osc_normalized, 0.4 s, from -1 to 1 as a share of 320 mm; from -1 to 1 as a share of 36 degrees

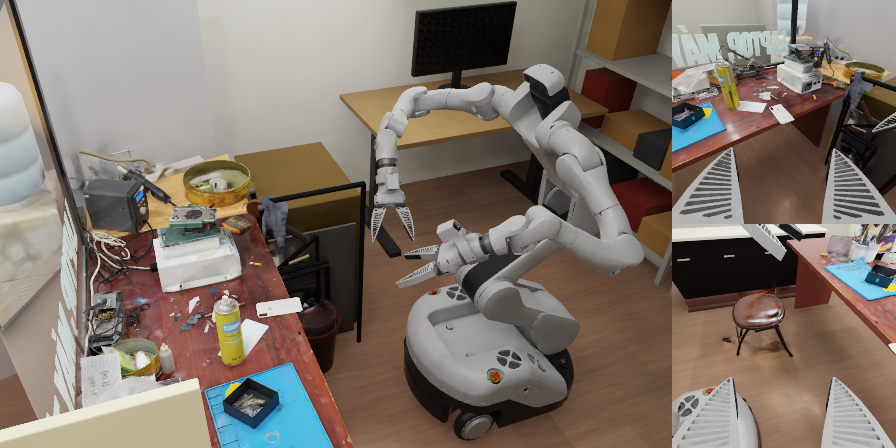R 471 -5 138, 18 68 -71, 97 -25 0, 119. L 554 251 224, 70 -48 -53, -56 -83 0, 119. Base. Camera 1168 1421 1275, -27 -78 -56, -94 33 0

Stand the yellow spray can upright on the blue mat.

[0.000, 0.000, 0.000, 0.000, 0.000, 0.000, -0.98, 0.000, 0.000, 0.000, 0.000, 0.000, 0.000, -0.98, 0.059, 0.013, -0.008]
